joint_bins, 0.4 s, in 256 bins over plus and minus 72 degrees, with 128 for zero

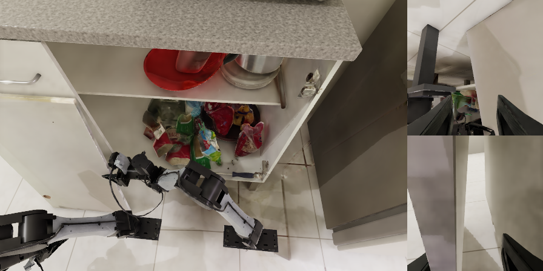R joints 67 131 76 47 -22 3, 183 353 158, 1 99 -14, 99 -3 -10, 49. L joints 114 129 88 -92 18 -18, -57 481 84, 54 -46 -70, 66 75 1, 44. Camera -129 -43 1022, 51 3 -86, 9 -100 2

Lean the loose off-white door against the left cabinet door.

127 127 127 129 128 128 130 128 128 128 128 128 128 116
